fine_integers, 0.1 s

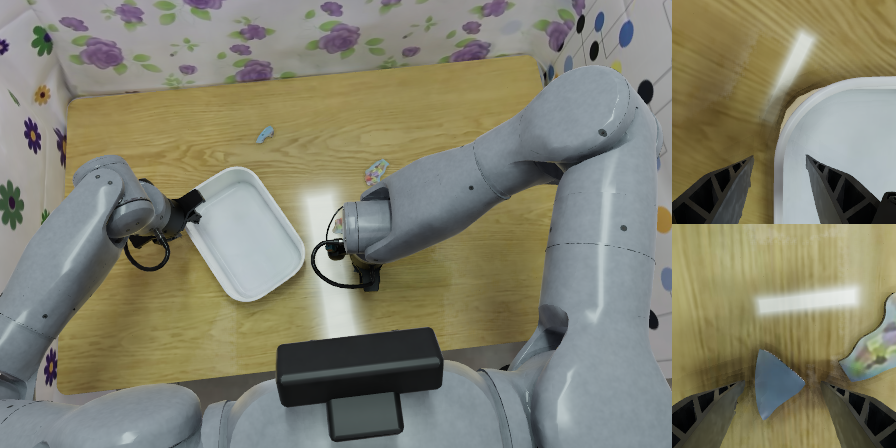R 249 -65 14, 0 0 -100, 100 -6 0, 52. L 339 261 58, 6 -11 -99, 47 -87 13, 37. Camera 70 16 960, 27 -3 -96, -12 -99 0
24884,-6509,1400,22860,21538,-18,5226,33909,26128,5837,29217,7449,479,3663

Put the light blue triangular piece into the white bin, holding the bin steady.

24652,-6490,1280,22915,21567,-64,5178,33942,26218,5764,29260,7437,519,3602
